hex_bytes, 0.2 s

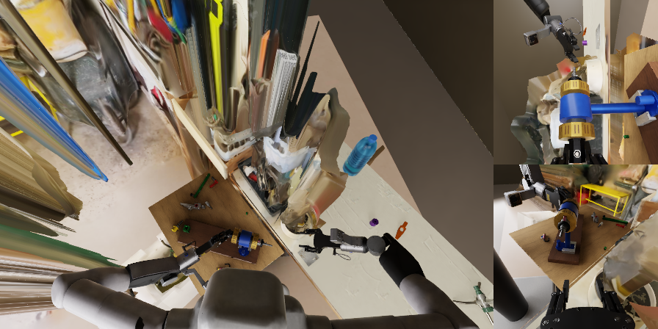R 229 1113 265, -91 39 17, 17 -4 99, 42. L -60 1103 284, 84 1 54, -1 100 -1, 24. Camera 1202, 1 88 47, 100 -1 0

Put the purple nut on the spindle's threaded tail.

7BF8437898097797F8681800800800800800800FFF
